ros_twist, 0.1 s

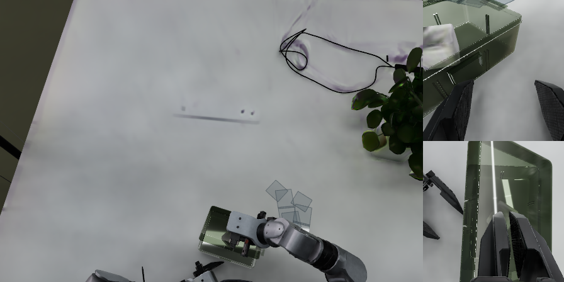R 233 -4 128, 9 57 -82, 98 -18 -1, 5. L 143 6 27, 51 -78 -38, -84 -55 0, 55. Camera 60 55 1057, 42 3 -91, 9 -100 2

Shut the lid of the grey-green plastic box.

right_twist: {linear: {x: -0.045, y: 0.013, z: -0.085}, angular: {x: 0.00, y: -0.04, z: 0.00}}
right_gripper: {position: 0.004}
left_twist: {linear: {x: 0.000, y: 0.000, z: 0.000}, angular: {x: 0.00, y: 0.00, z: 0.00}}
left_gripper: {position: 0.057}
